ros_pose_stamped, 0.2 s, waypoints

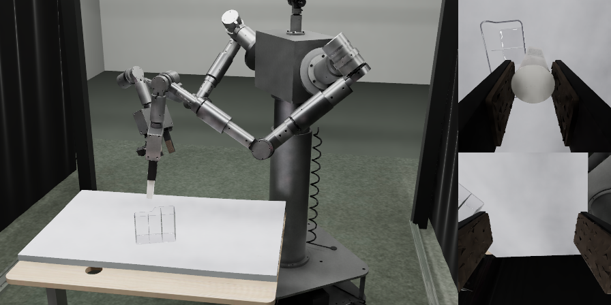R 510 -50 207, -19 42 -89, -78 -61 -12, 63. L 616 153 211, 11 -7 -99, -34 -94 3, 25. Base. Camera 1022 1712 866, -37 -86 -34, -92 40 0
right_pose: {position: {x: 0.5100, y: -0.0498, z: 0.2074}, orientation: {x: -0.879, y: 0.412, z: 0.182, w: 0.153}}
right_gripper: {position: 0.0634}
left_pose: {position: {x: 0.6156, y: 0.1530, z: 0.2114}, orientation: {x: 0.983, y: -0.170, z: 0.061, w: 0.026}}
left_gripper: {position: 0.0251}
base: {forward: 0.0000, left: 0.0000, turn_left: 0.000}

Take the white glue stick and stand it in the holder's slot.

right_pose: {position: {x: 0.5105, y: -0.0619, z: 0.2108}, orientation: {x: -0.880, y: 0.412, z: 0.181, w: 0.154}}
right_gripper: {position: 0.0668}
left_pose: {position: {x: 0.6435, y: 0.1741, z: 0.2066}, orientation: {x: 0.990, y: -0.141, z: 0.014, w: 0.006}}
left_gripper: {position: 0.0190}
